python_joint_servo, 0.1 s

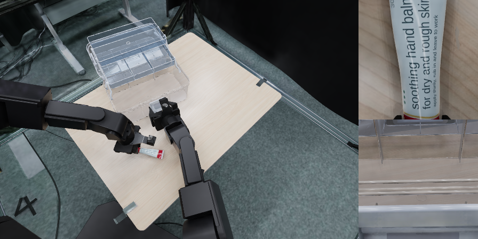R joints -37 0 46 -57 -24 18 9, 555 140 64, 56 79 -23, 82 -58 0, 66. L joints 61 -42 -93 99 60 -12 -60, 374 135 21, 5 -20 -98, -97 -26 1, 23. Camera 182 -137 744, 45 22 -86, 45 -89 0
right.servo_j([-0.650, -0.008, 0.797, -0.989, -0.423, 0.314, 0.153])
right.gripper.move(0.066)
left.servo_j([1.059, -0.731, -1.624, 1.726, 1.050, -0.218, -1.039])
left.gripper.move(0.023)

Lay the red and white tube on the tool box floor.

right.servo_j([-0.650, -0.009, 0.799, -0.988, -0.425, 0.311, 0.175])
right.gripper.move(0.056)
left.servo_j([1.062, -0.735, -1.622, 1.734, 1.055, -0.217, -1.042])
left.gripper.move(0.018)
